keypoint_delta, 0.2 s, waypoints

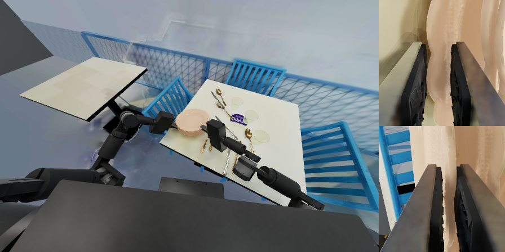R 81 529 352, -52 45 73, 25 89 -37, 5. L -82 588 401, 73 64 25, 60 -77 21, 11. Base. Head 6 54. Camera 609, 0 82 57, 100 0 0

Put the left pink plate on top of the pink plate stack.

R499500502503511495501502497 L500500500493509498506492502 B500500500 E500499
